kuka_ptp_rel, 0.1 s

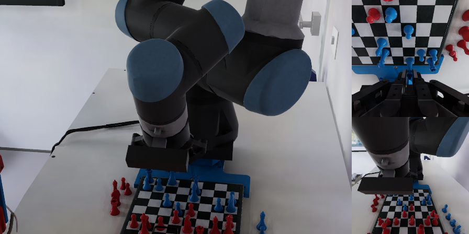R joints -222 -102 160 -122 -110 -36, 116 -38 61, -53 1 -85, -3 -100 0, 10. Camera 937 77 569, -89 -12 -45, -13 99 0

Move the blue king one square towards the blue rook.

PTP_REL {A1 0.02, A2 -0.08, A3 0.00, A4 0.06, A5 0.01, A6 0.01}
GRIP(2.5)
